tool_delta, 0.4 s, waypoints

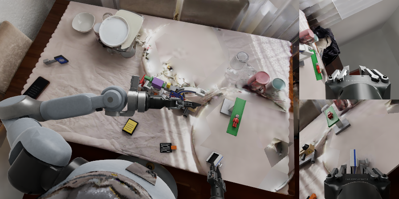R 304 948 19, 23 62 75, 65 48 -59, 36. L 168 654 223, 100 6 -3, 4 -92 -40, 28. Camera 1011, 0 94 35, 100 0 0

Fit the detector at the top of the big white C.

R499502515499500500499 L500500500500500500501
